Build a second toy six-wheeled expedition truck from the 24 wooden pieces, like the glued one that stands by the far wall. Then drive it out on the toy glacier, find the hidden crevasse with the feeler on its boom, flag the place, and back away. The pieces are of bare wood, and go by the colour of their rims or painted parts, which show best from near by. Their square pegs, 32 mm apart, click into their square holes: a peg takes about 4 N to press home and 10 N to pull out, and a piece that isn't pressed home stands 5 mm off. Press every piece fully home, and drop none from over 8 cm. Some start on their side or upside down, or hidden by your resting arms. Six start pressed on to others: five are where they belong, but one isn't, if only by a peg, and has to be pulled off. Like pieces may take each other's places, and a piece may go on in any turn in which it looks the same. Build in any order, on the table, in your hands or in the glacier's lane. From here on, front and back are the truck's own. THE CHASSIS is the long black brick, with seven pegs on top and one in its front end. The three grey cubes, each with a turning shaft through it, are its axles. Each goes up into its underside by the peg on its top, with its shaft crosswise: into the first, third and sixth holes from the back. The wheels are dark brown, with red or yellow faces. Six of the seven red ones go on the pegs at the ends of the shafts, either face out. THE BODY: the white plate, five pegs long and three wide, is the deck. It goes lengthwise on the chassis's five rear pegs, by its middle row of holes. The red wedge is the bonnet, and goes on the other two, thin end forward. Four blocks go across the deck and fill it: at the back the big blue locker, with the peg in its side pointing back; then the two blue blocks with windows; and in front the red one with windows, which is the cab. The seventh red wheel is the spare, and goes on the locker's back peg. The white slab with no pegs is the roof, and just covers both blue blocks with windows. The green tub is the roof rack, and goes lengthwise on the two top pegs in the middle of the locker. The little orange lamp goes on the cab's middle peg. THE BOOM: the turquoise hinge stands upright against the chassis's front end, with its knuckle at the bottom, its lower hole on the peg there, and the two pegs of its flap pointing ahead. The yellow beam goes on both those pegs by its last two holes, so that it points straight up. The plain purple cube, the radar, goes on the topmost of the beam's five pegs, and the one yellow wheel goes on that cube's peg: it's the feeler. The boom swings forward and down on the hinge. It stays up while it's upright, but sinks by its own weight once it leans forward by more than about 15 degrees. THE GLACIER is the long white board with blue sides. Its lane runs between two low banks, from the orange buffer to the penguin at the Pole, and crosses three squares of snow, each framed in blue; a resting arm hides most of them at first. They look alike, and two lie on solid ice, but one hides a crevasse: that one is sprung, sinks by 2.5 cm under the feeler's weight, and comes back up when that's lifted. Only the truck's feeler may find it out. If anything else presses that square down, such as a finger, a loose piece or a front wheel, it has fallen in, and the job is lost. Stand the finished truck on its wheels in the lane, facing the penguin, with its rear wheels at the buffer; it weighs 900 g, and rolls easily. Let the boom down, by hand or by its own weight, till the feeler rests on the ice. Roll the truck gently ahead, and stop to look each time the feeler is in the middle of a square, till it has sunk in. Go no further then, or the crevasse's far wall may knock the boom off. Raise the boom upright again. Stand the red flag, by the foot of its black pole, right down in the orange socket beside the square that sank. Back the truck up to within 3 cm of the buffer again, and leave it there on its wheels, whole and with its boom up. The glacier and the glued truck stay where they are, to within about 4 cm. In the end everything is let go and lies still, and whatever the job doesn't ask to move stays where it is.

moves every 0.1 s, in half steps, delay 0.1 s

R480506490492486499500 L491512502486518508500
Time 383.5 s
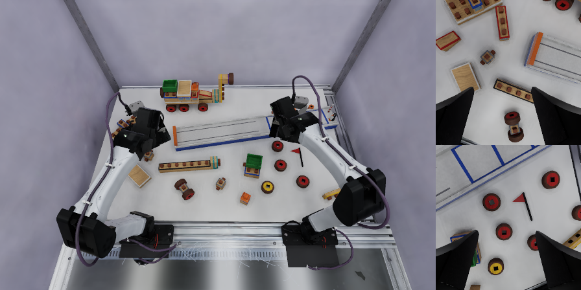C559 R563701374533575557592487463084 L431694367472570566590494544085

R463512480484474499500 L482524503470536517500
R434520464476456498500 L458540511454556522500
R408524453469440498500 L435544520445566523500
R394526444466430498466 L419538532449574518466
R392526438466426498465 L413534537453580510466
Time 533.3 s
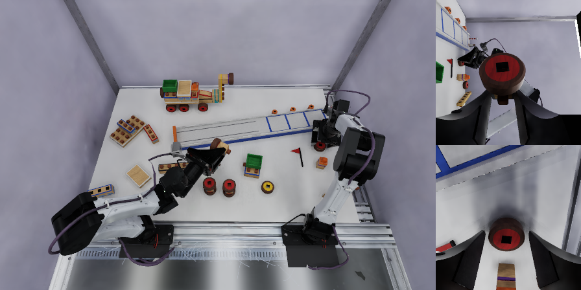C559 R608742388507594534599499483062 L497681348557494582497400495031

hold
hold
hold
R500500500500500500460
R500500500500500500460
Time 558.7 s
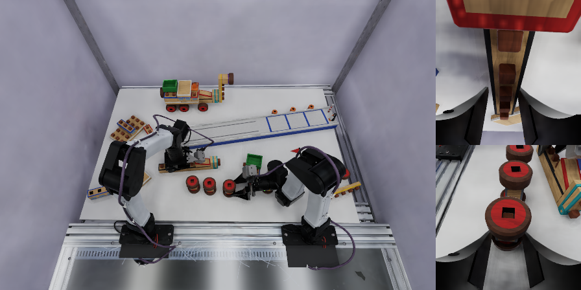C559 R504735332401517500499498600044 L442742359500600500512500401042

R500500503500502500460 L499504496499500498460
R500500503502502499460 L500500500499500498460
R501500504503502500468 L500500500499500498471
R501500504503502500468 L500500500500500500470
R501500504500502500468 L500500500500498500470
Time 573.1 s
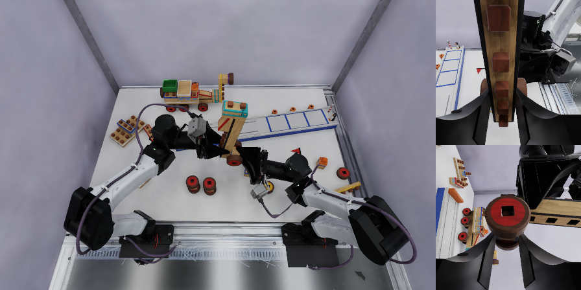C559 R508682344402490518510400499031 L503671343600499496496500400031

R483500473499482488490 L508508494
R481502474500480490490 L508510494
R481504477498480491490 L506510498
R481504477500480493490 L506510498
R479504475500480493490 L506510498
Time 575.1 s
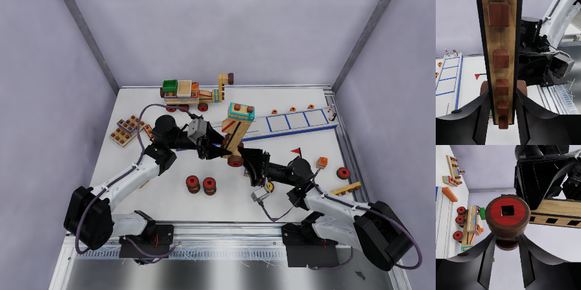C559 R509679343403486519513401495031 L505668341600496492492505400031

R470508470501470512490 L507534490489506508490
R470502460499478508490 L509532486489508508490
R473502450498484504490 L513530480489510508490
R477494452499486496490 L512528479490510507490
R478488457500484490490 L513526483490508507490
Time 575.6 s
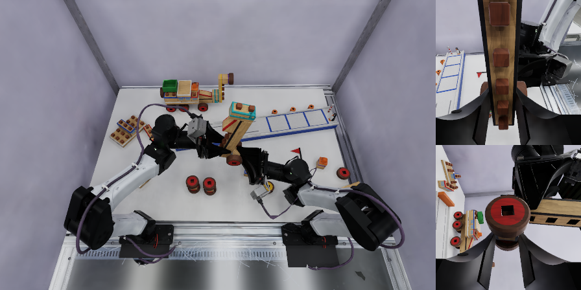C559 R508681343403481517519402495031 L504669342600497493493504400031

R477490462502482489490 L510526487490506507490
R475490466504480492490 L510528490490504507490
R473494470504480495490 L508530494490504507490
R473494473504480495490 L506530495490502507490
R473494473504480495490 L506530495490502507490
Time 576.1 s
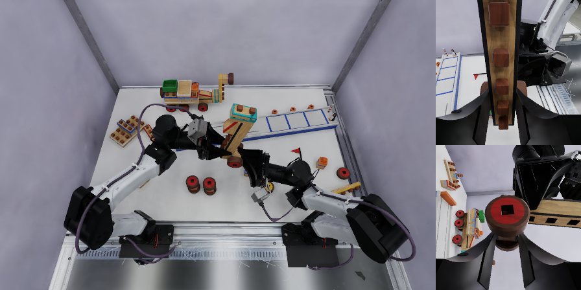C559 R508680342403483518517401496031 L505669341599496491491504401031

R473494473504480495490 L506530495490502507490
R473494473504480495490 L508530497490502507490
R473494473504480495490 L506530495490502507490
R479496478502484496490 L503524498492502506490
R487498482502486496490 L500520497494502505490
R490500487500490497490 L499516498495502504490
R494500489500492497490 L497512500
R500502493502494499490 L494508502497500502490
R504504495500496500490 L491504502
R509504498500498500490 L490502503500500500490
R509506498 L491502504
R507506500 L492502503
R506508501 L492504506
R504510502 L492506506
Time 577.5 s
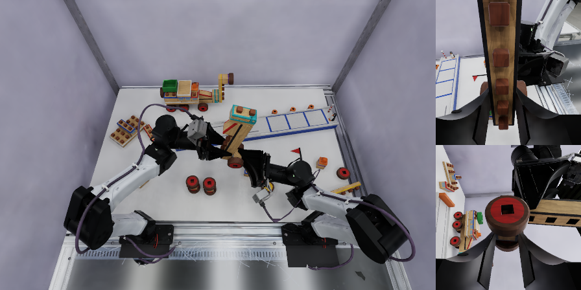C559 R509679341403482516517402494031 L505668340599496488489505401031

R505510504 L490506507
R505510504 L490506507
R504510505 L490506507
R505510506496504498490 L492506509
R505510506496504498490 L493506508
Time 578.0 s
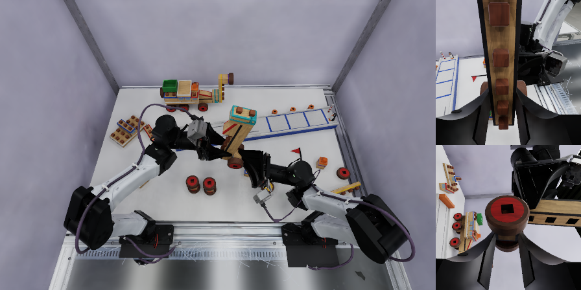C559 R509679340403482515517402494031 L505668339599496487488505401031

R501504502499502498490 L496508505
R499500498500500500490 L498510501497498502490
R496496495503498500490 L502512499495500504490
R494492492504496502490 L505514496
R493486490507494502490 L506516495495502504490
R493482488508492501490 L510518493495504504490
R492482486510492503490 L510518493495504504490
R492482486508492501490 L510518493495504504490
R492482489508492501490 L508518497495502504490
R492482489508492501490 L508518497495502504490
R492482489508492501490 L508518497495502504490
R492482489507492502490 L508518497495502504490
R492482489507492502490 L508518497495502504490
R492482489507494502490 L508518497495502504490
R492484489507494502490 L508518497495502504490
R493488490507496502490 L505516496494500502490
R493490490505498504490 L505514496494500499490
R494494492504500505490 L503512498496498498490
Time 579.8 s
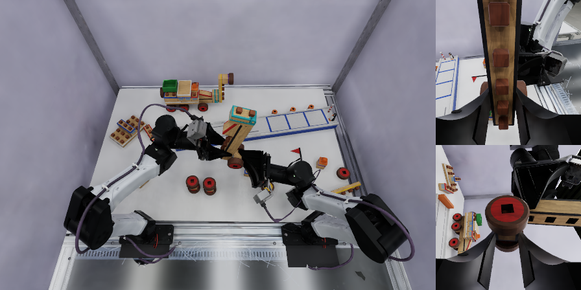C559 R509679340403481514518402493031 L505668339599495487487506401031

R494500492502502506490 L502512496495496496490
R494502492 L503516498494496499490
R495504494 L503516498494496499490
R495500494 L503514500493496500490
R495500494 L503514500494496502490
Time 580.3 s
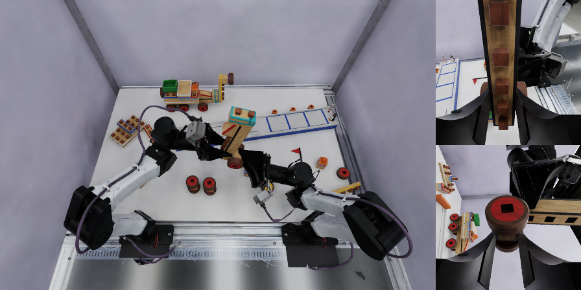C559 R509679340403480514519402491031 L505667339599493487488507401031

R495500494 L503514500494496502490
R496502495 L503516500494496502490
R496502495 L503516500494496502490
R496502495 L503516500494496502490
R499502498 L500510500496498501490
R501502502500500500490 L498504501500500500490
R501502502500500500527
R500502500500500500527 L498504501
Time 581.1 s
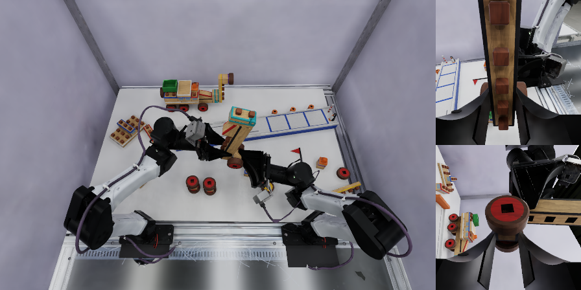C559 R509678340403479514520402491031 L505667339599493487487508401031

R501504502499500498526 L498504501
R505506514496508501500
R505506521493512500500
R507506522493512500500
R507508522493512500500
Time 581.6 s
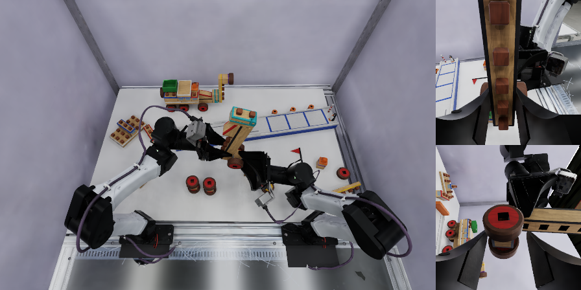C559 R508678337402479507520403489057 L505668339599493487487507401031

R521502532493512500500
R537498540494508499500
R553494548494506499500
R561488545
R541496532483488497500 L482496486497502502490
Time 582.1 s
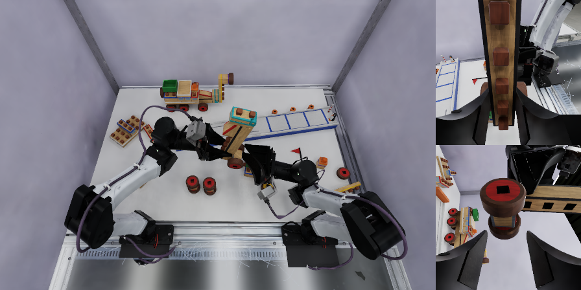C559 R514678345404480517519402491057 L505668339599493487487507401031

R523508521469480498500 L468490474494504502490
R506526518450478497500 L446478458494506502490
R503540528439480498500 L431472451492504503490
R501552534424484499500 L435474456495502504490
R497562540412486498500 L445480463495500504490
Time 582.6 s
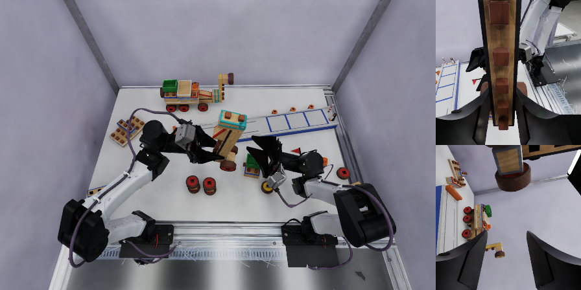C559 R520681352403483517519403514057 L498663334599492486487511401031

R485572526400486499500 L470500480491500504490
R473578517393486500500 L486516495485500506490
R462588499390486497500 L498524504480500507490
R453594483389486495500 L500524507482500509490
R445594463397486492500 L500520507483500507490
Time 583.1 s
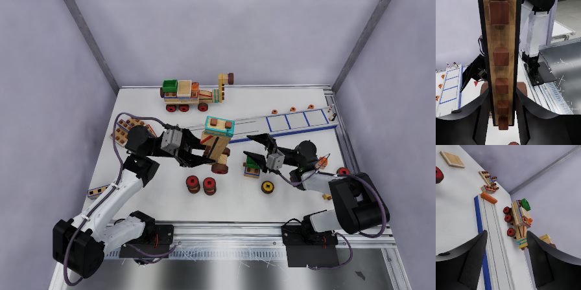C559 R516693357402493517517425564057 L492659329598491485487515402031

R447594455403488490500 L500520510485498506490
R450596445410490487500 L502514509488498504490
R452596439418490486500 L500510507492498503490
R459588441432492486500 L500506503
R464584442443494487500
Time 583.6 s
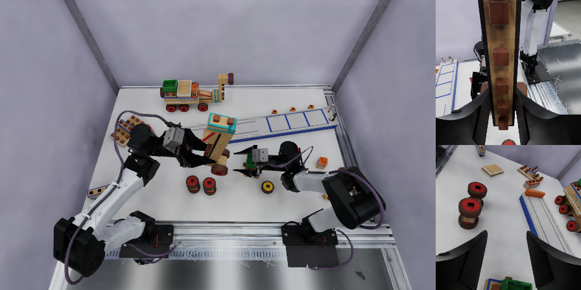C559 R506708348401506509507467594057 L492661330599493486487508401031

R467580445453496490500
R465580446458496491500
R461580447468494491500
R458570449477492492500
R473542463489494498500
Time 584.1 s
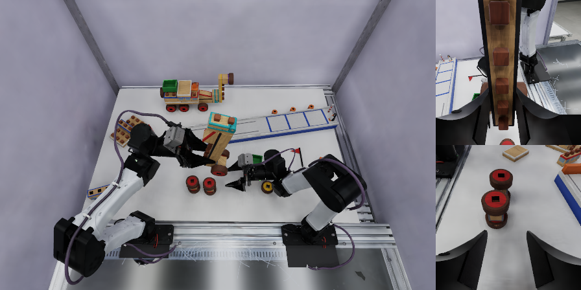C559 R498725339401517503502495600057 L492661330599493486487507401031

R486516478
R497492492502500506500
R500488493504498505500
R502494489
R503496488
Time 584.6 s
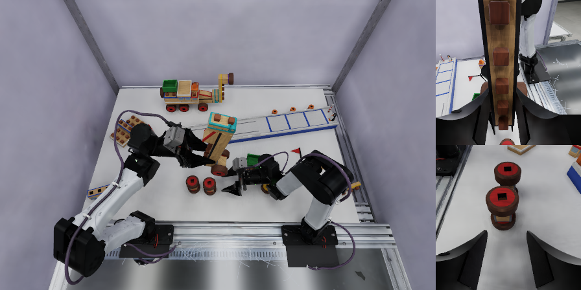C559 R495729337402518502502499600057 L492661330599493486487507401031

R503496488
R502496489
R498494491
R498492494
R498494494
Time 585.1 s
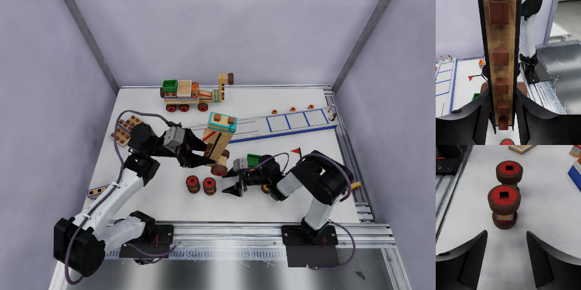C559 R496729336402518502502499600057 L492661330599493487487507401031

R499494496
R500496497
hold
hold
hold
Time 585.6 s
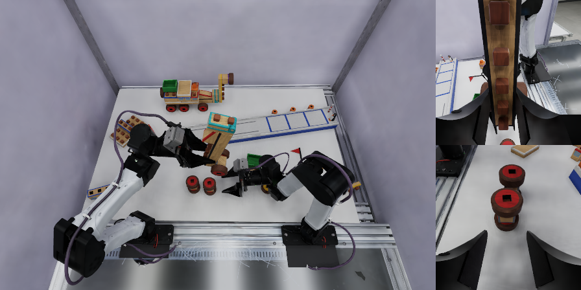C559 R495728335401517500500498600057 L492661330599493487487507401031

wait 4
R482514499
R468522497502500499500
R464524499
R464522512
R462508526505508504500
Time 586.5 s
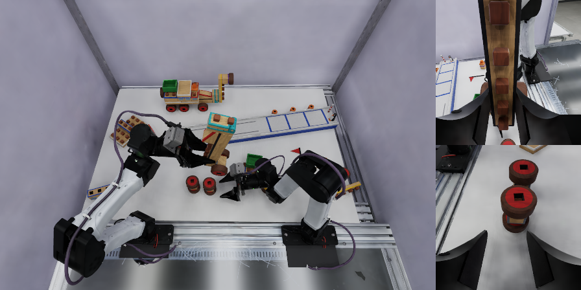C559 R493732331402519496496500600057 L492661330599493487487508401031

R460502530506508505500
R463504527504508505500
R467502527504508505500
R473500525504508505500
R473498525504508505500
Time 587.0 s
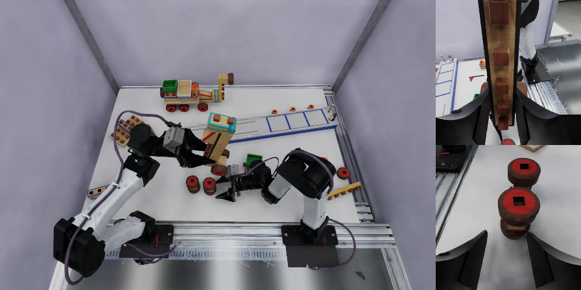C559 R489734331402519497497499600057 L492661330599493487487508401031

R472500523504506505500
R471502524502506503500
R472502523502506503500
R478498521502506503500
R484498519502506503500
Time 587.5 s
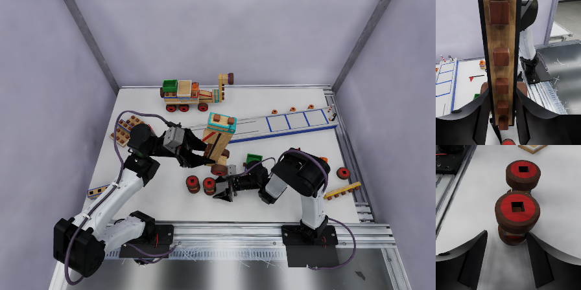C559 R486735332402519497497498600057 L492661330599493487487508401031

R487498520501506502500
R487498520500506503500
R487498520500506503500
R489500516
R494498512
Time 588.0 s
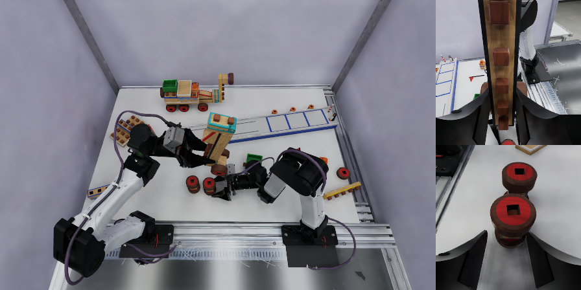C559 R485735333402518499498498600057 L492661330599493487487508401031

R496498505
R498496504501500502486
R498498501501500502486
R500500500500500500489
hold
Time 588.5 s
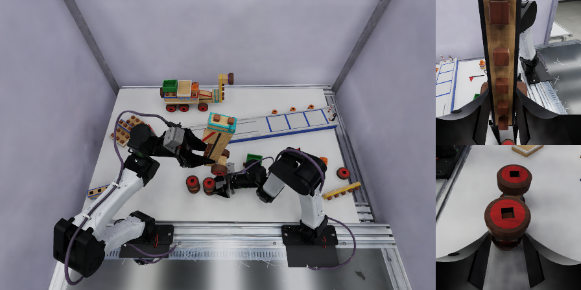C559 R484735335401517500500498600044 L492661330599493487487508401031

hold
hold
R502502499500500500460
R502502499500500500460
R502502499500500500469
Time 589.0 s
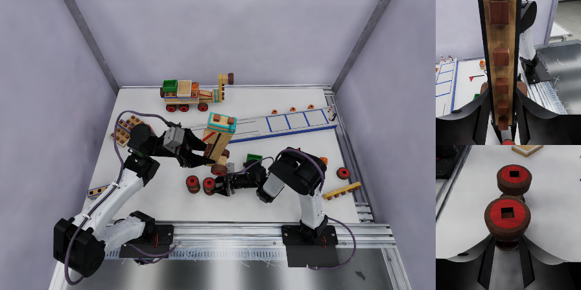C559 R484735335401517500500498600031 L492661330599493487487508401031

R502502499500500500469
R502502499500500497469
hold
hold
hold
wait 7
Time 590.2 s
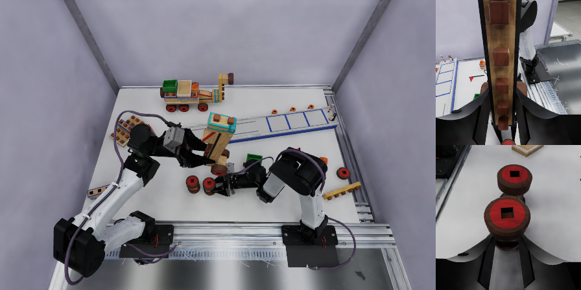C559 R484735335402518500500497600031 L492661330599493487487508401031

hold
hold
R503488498494500499490
R506474495490498497490
R514442509490500503490
R522410523492502513490
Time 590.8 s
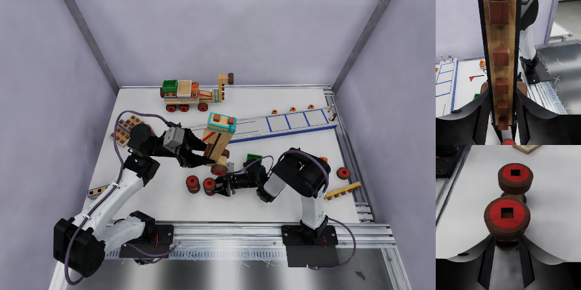C559 R484734334402520500500500600031 L492661330599493487487508401031

R533392538494504522490
R543390548496506525490
R551398542496506525490
R556404536498504524490
R566406528501502524490
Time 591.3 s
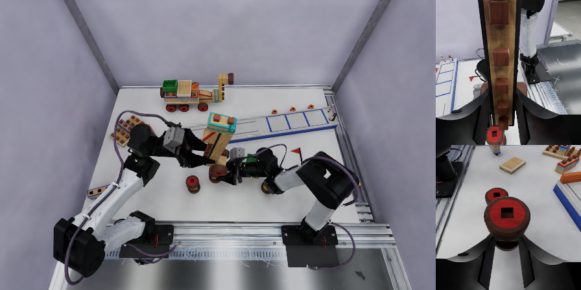C559 R491717343401511507507502600031 L492661330599493487487508401031

R578408524502502523490
R596408519505504521490
R611404515511506519490
R613406508525512514490
R610412503535516507490
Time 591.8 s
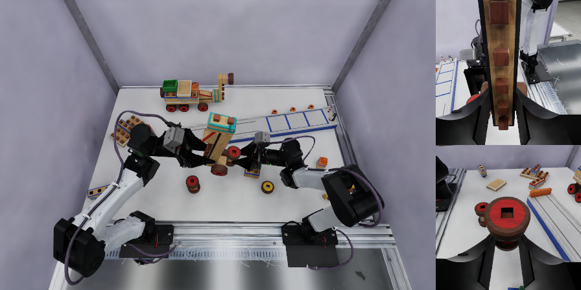C559 R508699351401497517517497599031 L492661330599493487487508401031

R577436493544518495490
R548456491550522488490
R504480482552518479490
R477496479551516475490
R456502478534508482490
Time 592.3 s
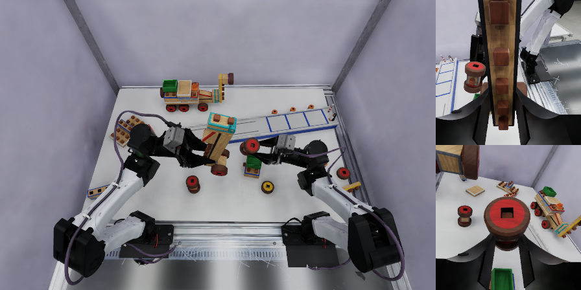C559 R519682349403491525526465590031 L492661330599493487487508401031

R451500484522502489490
R471498504512504496490
R486492515507506500490
R499484523508508501490
R500480520508506504490
